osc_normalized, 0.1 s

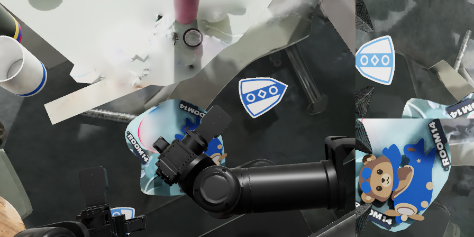R 237 30 15, 0 0 -100, -93 -36 0, 82. L 177 223 8, 1 0 -100, -27 -96 0, 88. Camera 201 54 981, 14 -7 -99, -44 -90 0

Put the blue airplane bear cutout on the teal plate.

[0.005, 0.004, -0.012, 0.000, -0.001, -0.005, -0.59, -0.002, 0.004, -0.018, 0.000, 0.000, 0.000, -0.86]
